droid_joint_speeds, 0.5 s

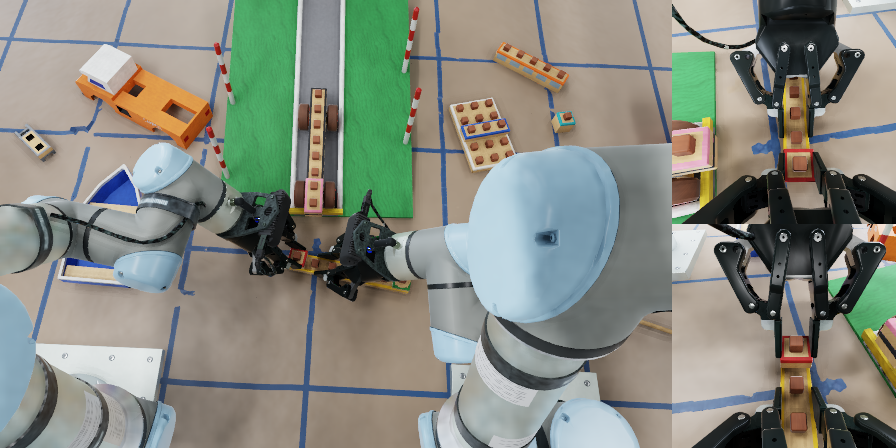R joints 97 -69 155 -192 -48 -68, 286 -18 18, 11 70 -70, 99 -16 -1, 32. L joints -100 -96 -143 -30 56 90, 293 31 41, -9 -57 -82, -99 17 -1, 31. Camera -4 -44 900, 39 1 -92, 5 -100 1

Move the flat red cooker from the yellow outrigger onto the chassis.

[0.00, 0.00, 0.00, 0.00, 0.00, 0.00, 1.00, 0.00, 0.03, 0.01, -0.04, 0.00, 0.00, 1.00]
